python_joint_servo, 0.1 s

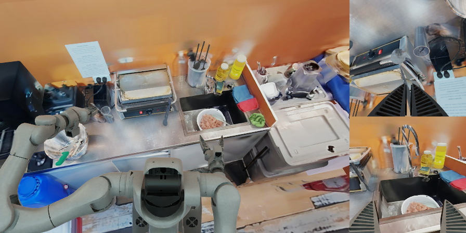R joints -128 3 8 -164 6 -17 5, 342 -261 356, 94 -1 -35, -1 -100 0, 119. L joints 155 61 -119 -129 77 -50 5, 430 397 507, 70 -21 -68, 28 96 -2, 8. Camera -161 -30 1450, 51 -1 -86, 1 -100 2
right.servo_j([-2.235, 0.061, 0.146, -2.869, 0.099, -0.290, 0.091])
right.gripper.move(0.119)
left.servo_j([2.712, 1.062, -2.079, -2.247, 1.342, -0.878, 0.093])
left.gripper.move(0.008)

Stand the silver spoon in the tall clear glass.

left.servo_j([2.743, 1.208, -2.153, -2.197, 1.492, -0.960, 0.095])
left.gripper.move(0.000)
